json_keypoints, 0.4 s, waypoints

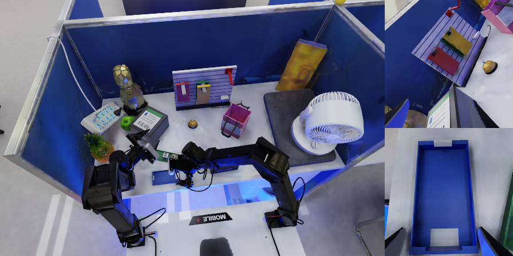R 237 121 13, 0 64 -77, 100 0 0, 76. L 365 210 165, 73 -68 3, -39 -46 -80, 66. Camera -131 96 939, 56 -7 -83, -12 -99 0
{"right": {"points": [236.7, 44.5, 105.3, 188.7, 121.6, 13.4, 284.3, 121.3, 13.0]}, "left": {"points": [277.0, 291.9, 160.7, 348.0, 190.5, 130.5, 381.7, 230.1, 198.8]}}

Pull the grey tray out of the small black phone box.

{"right": {"points": [246.3, -32.1, 152.9, 197.3, 40.5, 57.6, 293.8, 41.8, 57.9]}, "left": {"points": [257.2, 229.4, 171.6, 311.3, 134.7, 115.7, 347.2, 149.9, 147.1]}}
